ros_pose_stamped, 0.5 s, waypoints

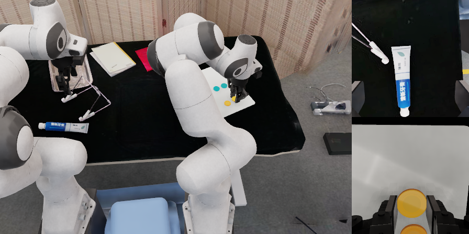R 516 -385 29, 1 0 -100, -87 -49 0, 27. L 325 245 301, -2 -1 -100, -100 2 2, 85. Camera -498 -147 1190, 61 2 -79, 3 -100 0
right_pose: {position: {x: 0.5164, y: -0.3853, z: 0.0289}, orientation: {x: -0.864, y: 0.503, z: -0.003, w: 0.000}}
right_gripper: {position: 0.0273}
left_pose: {position: {x: 0.3247, y: 0.2445, z: 0.3011}, orientation: {x: 0.701, y: -0.714, z: -0.005, w: 0.009}}
left_gripper: {position: 0.0850}

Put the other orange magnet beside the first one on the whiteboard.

right_pose: {position: {x: 0.5176, y: -0.3866, z: 0.0271}, orientation: {x: -0.864, y: 0.503, z: -0.001, w: 0.000}}
right_gripper: {position: 0.0067}
